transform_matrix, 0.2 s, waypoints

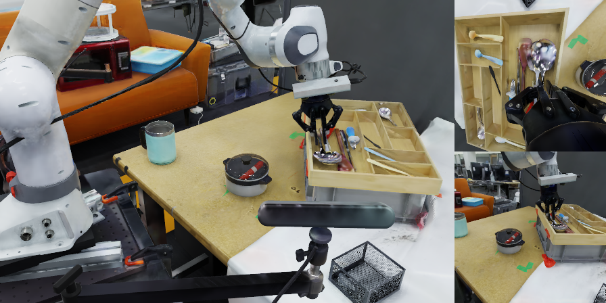R 680 -46 156, 8 -25 -97, -86 48 -19, 18. Camera 10 -830 710, 38 77 -51, 90 -44 0
matrix: -0.512 -0.855 0.078 0.680 -0.841 0.482 -0.245 -0.046 0.172 -0.191 -0.966 0.156; gripper: 0.018

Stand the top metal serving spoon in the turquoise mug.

matrix: -0.516 -0.853 0.079 0.683 -0.839 0.486 -0.244 -0.045 0.170 -0.192 -0.967 0.153
